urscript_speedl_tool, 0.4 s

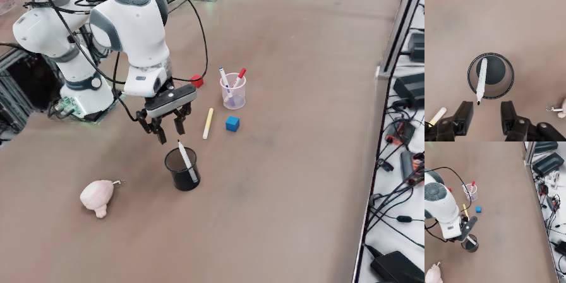R -178 582 568, -1 100 -4, -84 -3 -54, 37. Camera 744, -9 74 67, 99 12 0

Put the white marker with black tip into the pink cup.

speedl(in_tool([-0.001, -0.003, 0.001, 0.00, 0.01, 0.01]), a=5)
rq_move(112)
